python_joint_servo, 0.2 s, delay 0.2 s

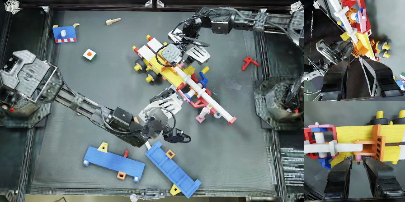R joints -25 7 16 16 63 -74, 110 -99 109, -20 15 -97, 72 69 -4, 18. L joints -23 29 -7 65 76 14, -8 -51 166, 79 -40 -47, -11 66 -74, 20. Camera -362 5 993, 35 0 -93, 1 -100 0
right.servo_j([-0.434, 0.122, 0.285, 0.283, 1.108, -1.299])
right.gripper.move(0.018)
left.servo_j([-0.400, 0.510, -0.126, 1.135, 1.334, 0.237])
left.gripper.move(0.020)

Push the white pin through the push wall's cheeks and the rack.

right.servo_j([-0.446, 0.098, 0.253, 0.277, 1.166, -1.296])
right.gripper.move(0.019)
